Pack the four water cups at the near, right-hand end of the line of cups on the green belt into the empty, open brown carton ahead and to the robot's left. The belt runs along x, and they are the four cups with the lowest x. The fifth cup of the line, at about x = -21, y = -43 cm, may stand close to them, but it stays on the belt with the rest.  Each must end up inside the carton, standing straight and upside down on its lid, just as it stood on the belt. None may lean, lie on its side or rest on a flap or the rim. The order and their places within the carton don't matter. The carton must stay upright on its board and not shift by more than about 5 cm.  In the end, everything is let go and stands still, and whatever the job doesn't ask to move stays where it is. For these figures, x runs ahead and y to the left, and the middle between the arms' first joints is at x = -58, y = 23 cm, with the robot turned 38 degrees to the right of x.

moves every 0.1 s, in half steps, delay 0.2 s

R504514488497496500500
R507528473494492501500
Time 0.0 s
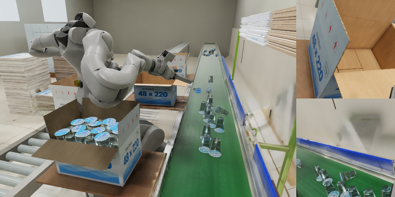C520 R552562530575536555547529417119e462548402 L462587627564560547576460449119e323521597

R513562441486488505491
R518588420481482506491
R522610398478480506488
R522618390477478508493
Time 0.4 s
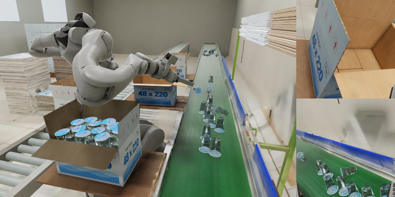C520 R554567525570538560555525420111e454545400 L462587627564560547576460449119e323521597

R523618389477476508489e463502503
R524612392476476505493e487518508
R529602395478476504488
R528598399479474502492
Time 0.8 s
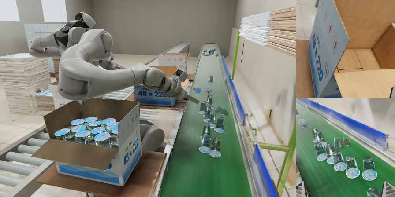C520 R559592503555551565570514430093e444540398 L462587627564560547576460449119e323521597

R527598401480474500488e534508500
R523600403480472500493e541518505
R528588414483474500490
R530580421484474498494
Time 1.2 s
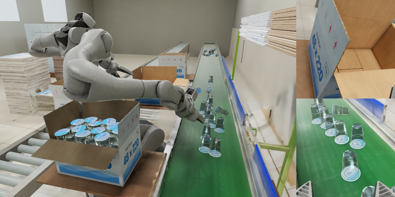C520 R563613482542562566582505443075e450541398 L462587627564560547576460449119e323521597

R522558442488480499494
R517534463492488497500
R511514485497494498500
R504504498
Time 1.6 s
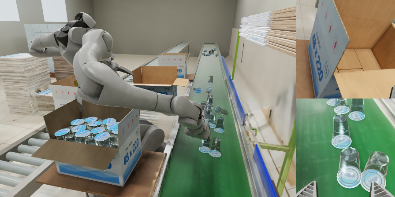C520 R567626469533568565589500455066e458543399 L462587627564560547576460449119e323521597

hold
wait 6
R508514513
R516526526504500498500
R538548550508500496494
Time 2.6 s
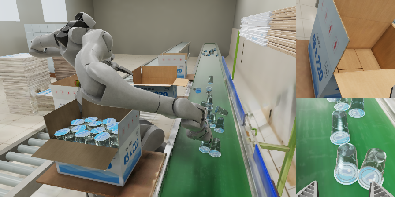C520 R567627469532568566590500456066e460544400 L462587627564560547576460449119e323522597

R552564567510500493494 Le495516489
R560548570509502491500 Le495520486
R559530565506502492500
R547522551504502495500 L516486492499500494500
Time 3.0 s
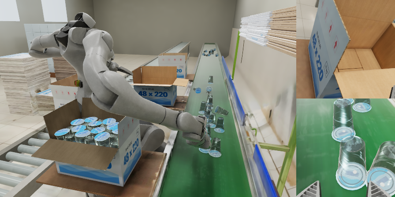C520 R572642480532565569590501456059e467552405 L462587627564560548576460449119e323523596

R541516542 L529472487499500487500
R533512533 L561440477500502476489
R527512527 L584418469502502467489
R519506514 L604402462502506460486
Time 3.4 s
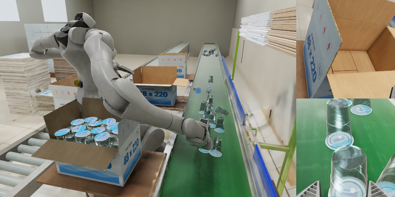C520 R578648490533563570590501456059e473558410 L468583624569556547572453450113e326527599

R514500505 L611394459502510457492
R507500500498500499478 L616394455502518457487
R504502498500500500478 L619398455502522460492e579512569
R504502498500502500485 L619410451501528464487e579508565
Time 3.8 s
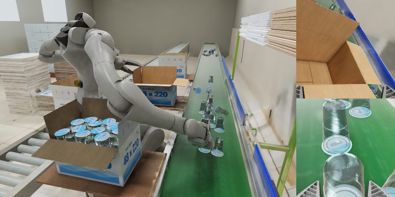C520 R580649492534563570590500456053e475560412 L488566614585536540553434446095e337534609

R503502500500502500486 L621414444503534465491
R501502498500502500486 L623434436507544470487
L625444432510550473492
R500484497 L617474427518558481490e568538529
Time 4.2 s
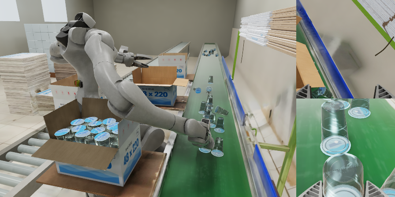C520 R580649492534563570590500456052e475560412 L512553600597515517522425438076e351537619

R498464496 L609486424524562483494e581548528
R491432506500496500490 L599510424534560495491
R481414516499490502490 L593512429543554502495
R467428560498478503490e528450481 L575502448552542513494
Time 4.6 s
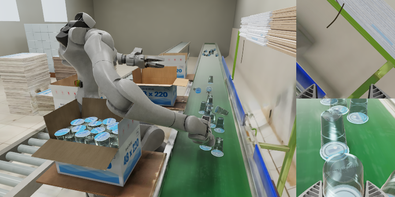C520 R581640492535562570590499456052e476556411 L532557583597509476488433426063e367541627

R455448596498468503490e552462500 L559498459560530523500
R459452621499464502490 L540492472559518530500
R465448630500466500490 L526486477557512534500
R470436631502472497490 L515484486552510537500
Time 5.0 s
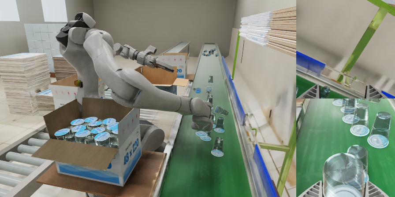C520 R574629508520564574596501473052e483549409 L543563575585538464480460411057e392537634

R468426630502476497490e554498531 L510478490550508541500
R463426624500482497490e544506532 L507474497544506542500
R463416624502486497490 L506470499541504542500
R458414620502490497490 L505468506536502543500e608276432
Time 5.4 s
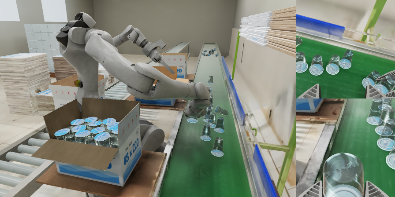C520 R565618532507564576599501490052e494546415 L542568574565573479487483402057e420516634

R457414617501492496490 L507456517531500539500e592280399
R459412616501492496490e547526554 L512452518523500526500
R461404615504494495490e546550573 L511456508516502516500
R464398615506498495490 L502482501510504510500
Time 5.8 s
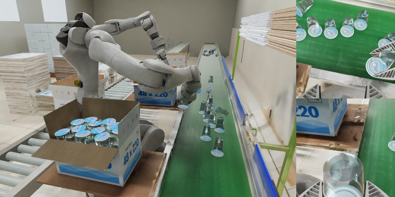C520 R554606554502565576600502496052e504547423 L542566575540591493491496401057e439486623

R460406607505498496490 L500490500508504503500e505452469
R473426579 L497496498e494454478
R482442556 L503486502505502496500
R492470529 L502490501504502498500
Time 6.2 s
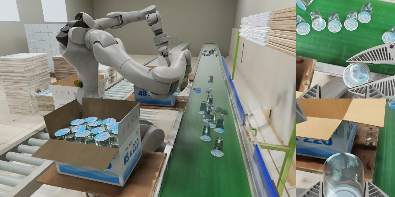C520 R546592573502564577600500497052e511554435 L541566575535594495491498400057e443477615

R493486513 L499496504e498482489
R498496503 Le500482490
L500494503
L500498500
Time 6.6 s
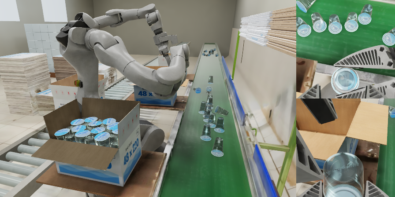C520 R546588577502563578600500497052e514555441 L541565575536593496490499401057e442474614

hold
hold
hold
hold
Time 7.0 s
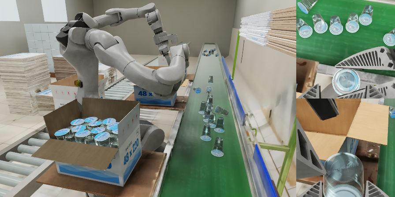C520 R545588577502563578600500497052e514555441 L541564575536593496490500401057e442473614

hold
hold
L504512498
L510524497
L516546492
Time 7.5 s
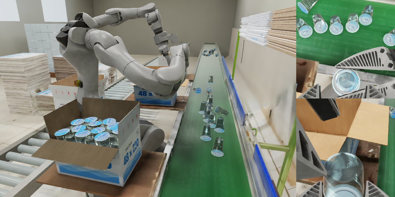C520 R545588577502563578600500497052e514555441 L542564576536593496490500401057e443473613

L521560488e524508480
L517552487e519496477
L516524492
L510510497
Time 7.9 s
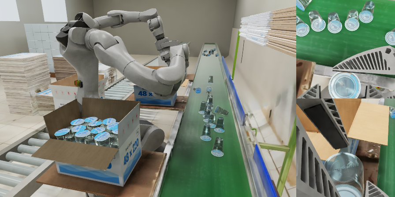C520 R545588577502563577600500497052e514555441 L545575574535593496489500401057e446475612

L503506500
Re505490496 L502504501500500500467e501486488
Re505488496 L502502501500500500467e502484487
R506498499 L506494499501500498486
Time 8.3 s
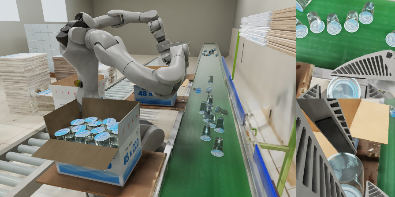C520 R545588577502563578600500498052e514555441 L546577574535593496489500401039e447475610

L504496498500500500487
L501500498500500500487
L500500497500500500487
R498504499499500502519
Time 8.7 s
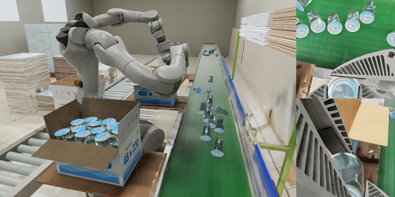C520 R545588577502563578600500497052e514554440 L546577574536593496489500401039e447473609

R498502499499500502519 L500500500
R500502480500500500515 L501496516
R501502461 L501490533e490492503
R505512425 L499480576500494500490
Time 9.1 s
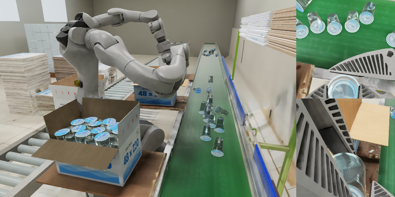C520 R546587576503563578600499497069e513552437 L546576573536593496489500401039e446473609

R512522395496500502500 L497470604501488498490
R527548377492504504500e432490426 L495474630501476498490
R538568372493506507500e427528450 L492480637500470497490
R546570375496508509500 L490488641498470499490
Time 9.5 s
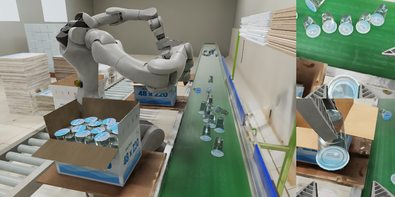C520 R551584562505562579600496497069e507546426 L546572588536593498495499400039e443472612

R551562379497508508500 L491492639498472499490
R553556378496510505500 L490498641498474499490e481522530
R555552379496510505500 L490502641498476499490e486526527
R551554379496508505500 L487512641498476499490
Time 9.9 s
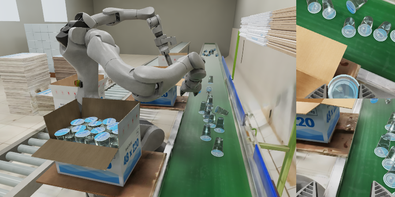C520 R565595534508564576600498491069e495550417 L545569618538592505516498401039e437473618

R551552379498508503500 L488514639500476500490
R544554377499510502500 L490538626500478500490
R543556376499510502500 L494562611498480499490
R537560376499510502500 L495600573497486500490
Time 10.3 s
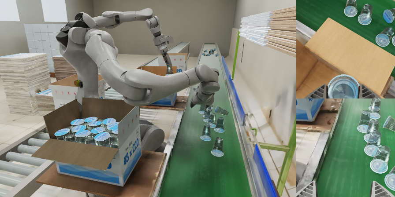C520 R575605511512566574599499485069e488552414 L544572646538592511532498405039e437478622

R536558375497510500500 L497624545499492502490
R534560374497510500500e493490490 L497632518
R533560376497510500505e503486492 L497624508
R522562380496508502505 L497594500
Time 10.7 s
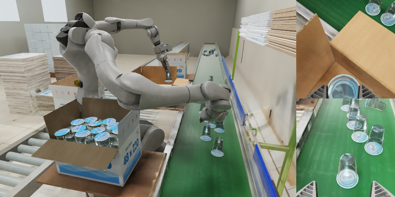C520 R583616486517566573598500478069e485554413 L544593656538592512538497407039e440488623

R521554392497508500500 L496568499e500540510
R522534425498506499500 L497534500e497524508
R518518451e517496507 L492520501
R509506477e510490500 L493508507
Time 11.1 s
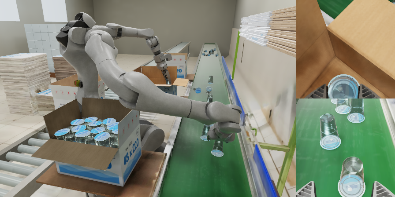C520 R587628465520569570596501473073e487554414 L545606655538592512538496407039e441495625

R507496490 L493504507
R503496500 L495502506
L498502503
hold
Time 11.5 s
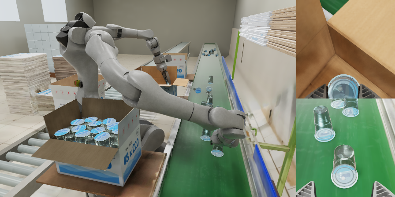C520 R588629462520569570596500472073e488553415 L544606656537592512538497408039e441496625

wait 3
R504514515503502500500 L500516500
R507528527 L501530498
R519550553508502496500 L504558498
R528568574511500495500 L503580500
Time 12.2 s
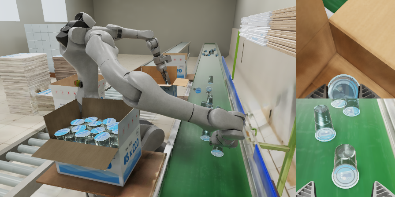C520 R588632464520568571596501472073e490556418 L544609656537592512538497407039e442498625

R536560583509500494500 L501578498
R544542583510502493500e536538566 L502562497
R532528558506502495500 L504542498e504530498
R529510535 L501532498e502524501
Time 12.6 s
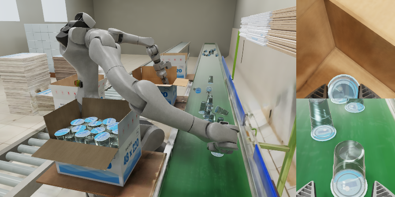C520 R590648478520564574596501473073e494564427 L544623656537592512538497408039e444504624

R517502517 L496524495
R504504508 L498512499
R503504502500500500464 L503502502501498498516
R502504501500500500464 L502502501501498498516
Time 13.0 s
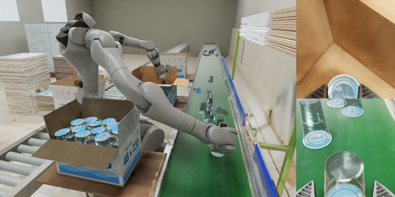C520 R594648483522563575596500472073e496566432 L544627656537592512538497408039e445508623

R502502501500500500483e499496494 L501502498498500499513
R500502500498500499487e497494490 L502502494
R501502498498500499487 L499484502
R500504497499502502487 L496466502
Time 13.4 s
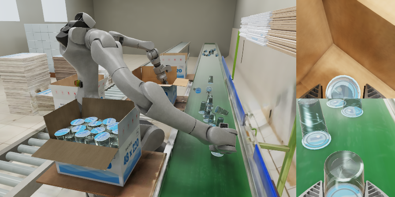C520 R594649483522562575596500472051e497566432 L545627656538592512538497408053e444508624

R498486496 L498426499
R499464494 L498396499
R494428498498498499490 L499370502
R485404504497496500490 L498360503
